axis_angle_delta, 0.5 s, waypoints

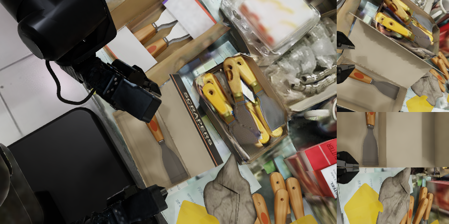R 206 -135 54, 64 -5 -77, -9 -100 -1, 2. L 292 43 119, 38 -34 -86, -88 -42 -22, 28. Camera 239 -122 951, 9 14 -99, 85 -52 0

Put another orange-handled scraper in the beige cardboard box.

right position: 0.0 0.0 0.0; gripper: 0.0
left position: 4.2 6.3 -0.8; rotation: -0.16 0.16 0.97 37.5; gripper: 2.7
